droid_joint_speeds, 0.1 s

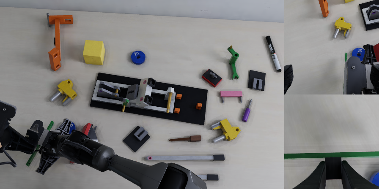R joints 70 143 -117 7 31 -7, 207 293 46, 17 59 -79, 95 -30 -2, 20. L joints 6 43 -45 -3 57 24, 205 310 256, 65 3 -76, -21 -95 -21, 100. Camera -1 -14 951, 40 4 -91, 10 -99 0

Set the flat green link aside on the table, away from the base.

[0.06, 0.02, -0.04, -0.07, 0.12, 0.06, 1.00, 0.00, 0.00, 0.00, 0.00, 0.00, 0.00, 0.00]
